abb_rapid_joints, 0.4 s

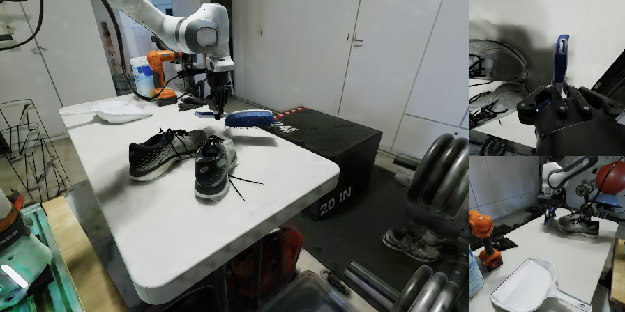R joints 13 27 -10 -96 6 123 69, 668 59 74, -1 1 -100, 93 37 0, 23. Camera 134 -600 403, 58 63 -51, 73 -69 -3
MoveAbsJ [13.0,26.9,-9.5,-95.9,6.0,122.5,68.9], vmax, fine, tool0;
g_MoveTo 22.9;

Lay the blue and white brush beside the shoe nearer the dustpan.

MoveAbsJ [13.1,26.1,-9.5,-97.0,5.2,122.7,69.2], vmax, fine, tool0;
g_MoveTo 0.1;
